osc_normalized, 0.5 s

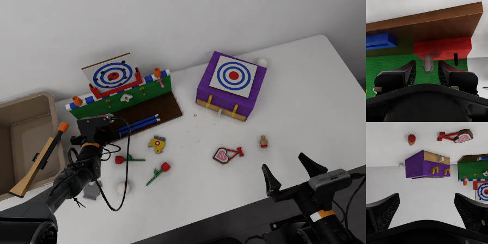R 181 -297 168, 95 0 -32, 1 100 3, 100. L 487 167 56, 80 -13 -58, 16 99 0, 35. Camera 130 -7 767, 37 -11 -92, -30 -96 0

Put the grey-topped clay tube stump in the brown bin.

[0.000, 0.000, 0.000, 0.000, 0.000, 0.000, -1.00, 0.049, -0.008, -0.036, 0.000, 0.000, 0.000, 0.32]
